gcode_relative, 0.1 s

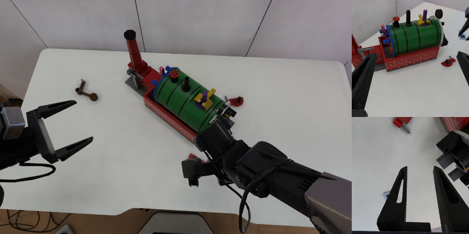R 286 -97 127, 31 6 -95, 93 21 31, 32. L 318 229 275, 54 -83 -14, -84 -55 2, 97. Camera 146 11 729, 39 1 -92, 4 -100 0

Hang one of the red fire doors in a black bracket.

T1 G91 G1 X-0.7 Y5.0 Z-3.6 A-3.0 B-0.3 C2.7 S31.4
T2 G91 G1 X0.0 Y0.0 Z0.0 A0.0 B0.0 C0.0 S97.6
